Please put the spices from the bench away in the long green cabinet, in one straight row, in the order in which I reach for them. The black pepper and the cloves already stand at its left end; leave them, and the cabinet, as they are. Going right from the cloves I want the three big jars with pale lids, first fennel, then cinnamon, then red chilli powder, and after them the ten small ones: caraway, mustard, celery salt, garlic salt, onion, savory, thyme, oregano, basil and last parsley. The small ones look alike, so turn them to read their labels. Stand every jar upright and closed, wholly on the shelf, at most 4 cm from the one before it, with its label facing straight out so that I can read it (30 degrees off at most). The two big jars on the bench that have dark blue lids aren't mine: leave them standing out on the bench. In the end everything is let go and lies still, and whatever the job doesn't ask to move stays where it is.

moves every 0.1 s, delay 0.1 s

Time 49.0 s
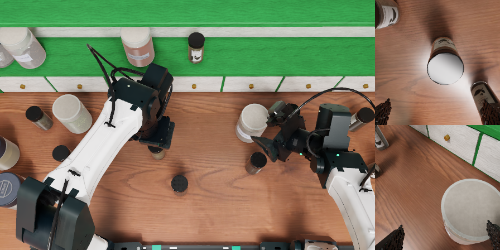C570 R544692314437555555568505574071 L475692313503600499596497473077

R513508470509484504500 L508508502
R512510471510484505500 L508508502
R511514472509485505500 L507509502498499500500
R511514474510486505500 L506512501
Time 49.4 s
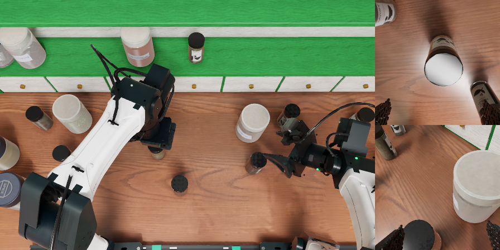C570 R550696304429552547559508580071 L476693312503600497596497473077

R506508483511489504500 L506511501
R505507487512491503500 L505512500
R504506487510493504500 L504512499497499501500
R505508486507494504500 L504513498497499502500
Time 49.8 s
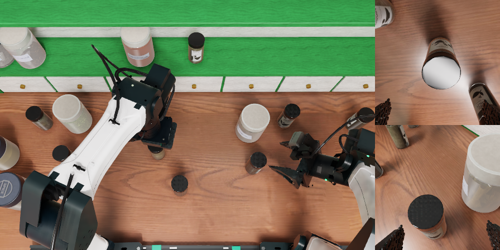C570 R554700299424547544552505585071 L476694313503600498596496473077

R503506489507495503500 L504512499498499502500
R503504492507496503500 L504511499
R503503493506497503500 L503511499
R503504493505498503500 L503511499
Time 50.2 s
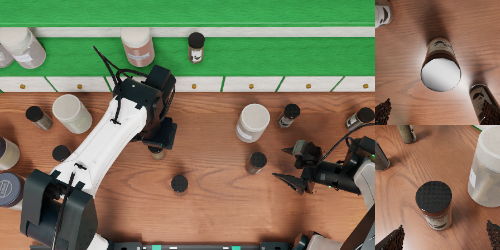C570 R555703296421545541548504588071 L476695313503600497596496473077

R503503494505498503500 L503510499
R503503494504499503500 L503509499
R503503494504499503500 L503510499
R502501496503500503500 L503510499
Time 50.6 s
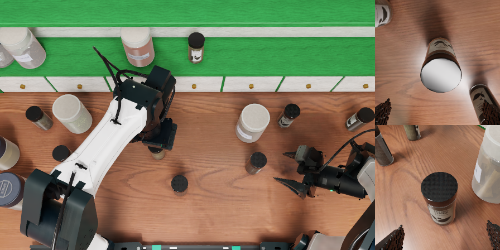C570 R556704294420544540546502589071 L477696313503600497596496473077

R501500498503500503500 L502508499
R500499499502500503500 L501504499
R500498499501501503500
R501498500501502503500
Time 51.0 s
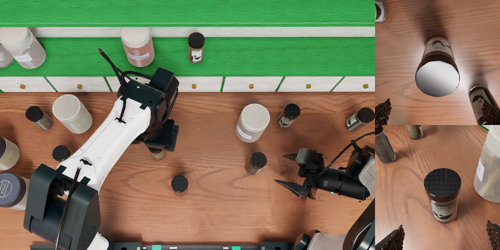C570 R556705293419543539544501590071 L477697312502600496596496474077

R501498501501502503500
R500498501
hold
hold
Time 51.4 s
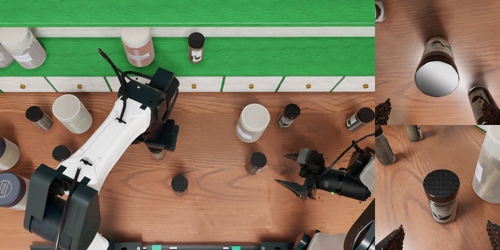C570 R556704294418541541545501589071 L477698312503600496597496474077

hold
hold
hold
R498504500 L500503501
